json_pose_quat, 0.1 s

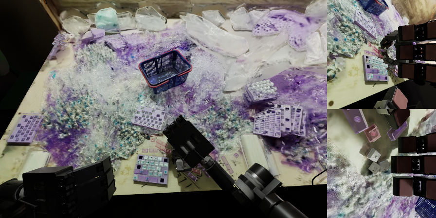R 435 -64 13, 15 83 -54, 99 -12 10, 18, tips -21 93 158, -32 119 148, -40 129 115, -38 147 90. L 238 158 150, -54 -73 -42, -64 68 -35, 31, tips -19 -100 155, -32 -131 149, -39 -149 123, -38 -168 97. Camera 215 1 619, 53 -3 -85, -3 -100 2
{"right": {"position": [0.435, -0.064, 0.013], "rotation": [0.284, -0.640, -0.600, -0.387], "gripper": 0.018, "thumb": [-0.021, 0.093, 0.158], "index": [-0.032, 0.119, 0.148], "middle": [-0.040, 0.129, 0.115], "ring": [-0.038, 0.147, 0.090]}, "left": {"position": [0.238, 0.158, 0.150], "rotation": [0.423, 0.223, -0.814, 0.330], "gripper": 0.031, "thumb": [-0.019, -0.100, 0.155], "index": [-0.032, -0.131, 0.149], "middle": [-0.039, -0.149, 0.123], "ring": [-0.038, -0.168, 0.097]}}

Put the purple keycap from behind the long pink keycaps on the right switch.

{"right": {"position": [0.436, -0.064, 0.015], "rotation": [0.284, -0.641, -0.599, -0.387], "gripper": 0.017, "thumb": [-0.021, 0.093, 0.159], "index": [-0.033, 0.119, 0.148]}, "left": {"gripper": 0.030, "thumb": [-0.020, -0.100, 0.156], "middle": [-0.039, -0.148, 0.123], "ring": [-0.038, -0.167, 0.097]}}
